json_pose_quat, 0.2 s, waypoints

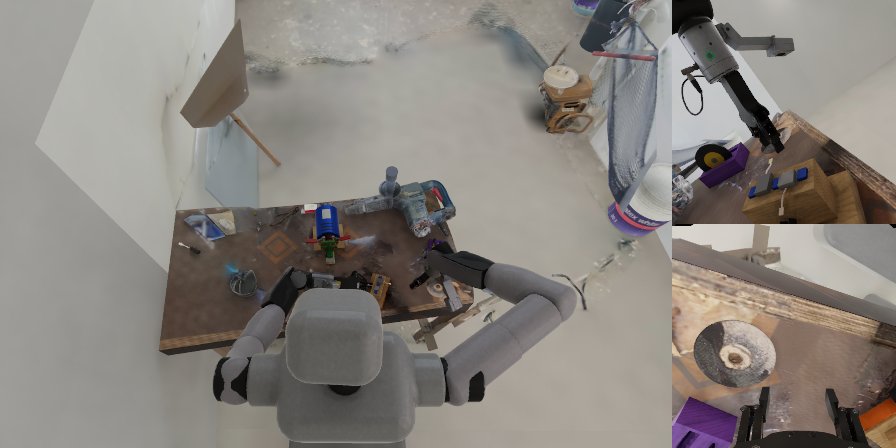R 388 -273 38, 9 11 -99, -42 90 6, 55. L 384 -90 37, 0 -98 -22, -83 12 -54, 0. Camera -120 -3 1292, 52 3 -85, 1 -100 -3
{"right": {"position": [0.388, -0.273, 0.038], "rotation": [0.057, -0.213, 0.974, 0.045], "gripper": 0.055}, "left": {"position": [0.384, -0.090, 0.037], "rotation": [0.296, 0.370, -0.686, 0.551], "gripper": 0.000}}

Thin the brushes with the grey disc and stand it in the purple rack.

{"right": {"position": [0.417, -0.309, 0.038], "rotation": [0.075, -0.134, 0.988, 0.021], "gripper": 0.060}, "left": {"position": [0.383, -0.089, 0.035], "rotation": [0.297, 0.372, -0.688, 0.548]}}
